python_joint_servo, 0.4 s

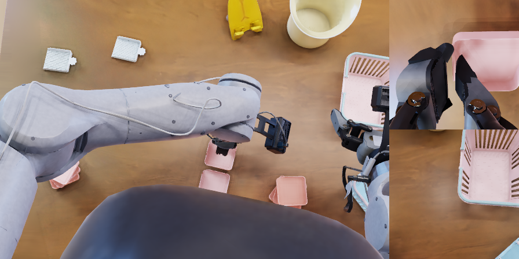R joints -89 -80 92 -127 -76 -2 65, 456 -232 226, 81 15 -57, 15 -99 -4, 121. L joints 16 -86 11 -63 28 -24 -64, 394 1 32, 0 0 -100, -100 0 0, 1. Camera 171 13 1010, 23 6 -97, 24 -97 0
right.servo_j([-1.546, -1.401, 1.611, -2.222, -1.319, -0.037, 1.132])
right.gripper.move(0.121)
left.servo_j([0.275, -1.500, 0.186, -1.105, 0.494, -0.417, -1.123])
left.gripper.move(0.001)

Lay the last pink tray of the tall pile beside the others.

left.servo_j([0.299, -1.518, 0.201, -1.066, 0.516, -0.422, -1.094])
left.gripper.move(0.000)
